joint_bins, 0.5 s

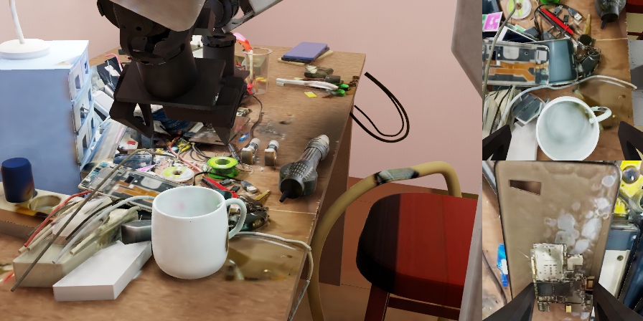R joints -61 -53 92 91 2 -34 58, 539 -258 27, 1 1 -100, 100 9 1, 47. L joints 81 70 -111 -121 42 28 30, 415 162 171, 5 -53 -85, -100 -8 -1, 89. Camera 124 810 439, 30 -87 -40, -94 -33 0

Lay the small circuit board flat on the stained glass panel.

128 128 128 128 127 128 129 177 128 128 128 128 128 128 128 253
